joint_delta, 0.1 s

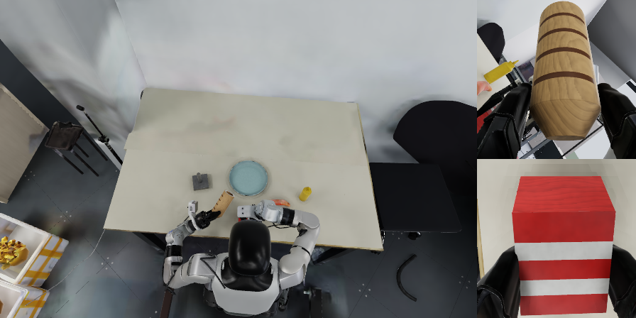R joints -79 -40 65 -20 37 74 41, 229 -18 33, -3 29 -96, 100 7 -1, 53. L joints -2 35 13 -3 -80 51 -64, 225 118 146, 42 -82 40, -56 11 82, 48. Camera -95 42 1193, 47 1 -88, 7 -100 2

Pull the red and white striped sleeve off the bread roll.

R504495488512502498498496 L500500500500500500500498
